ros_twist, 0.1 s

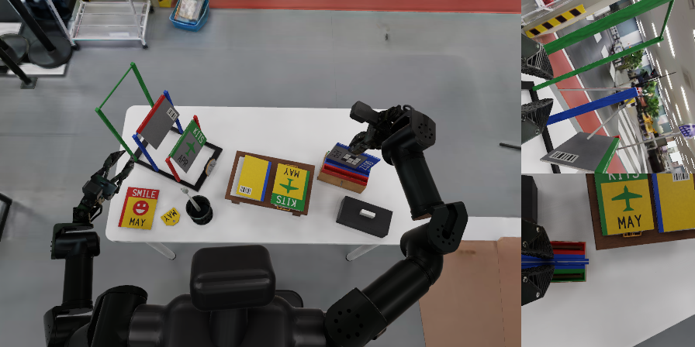R 569 -367 244, 11 33 -94, 95 -31 0, 7. L 539 406 203, 92 -37 -13, -39 -86 -32, 24. Camera 35 -48 1315, 37 -1 -93, 2 -100 2

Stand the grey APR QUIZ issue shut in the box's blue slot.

right_twist: {linear: {x: -0.001, y: 0.006, z: -0.012}, angular: {x: -0.02, y: 0.01, z: 0.02}}
right_gripper: {position: 0.000}
left_twist: {linear: {x: 0.000, y: 0.000, z: 0.000}, angular: {x: 0.00, y: 0.00, z: 0.00}}
left_gripper: {position: 0.023}
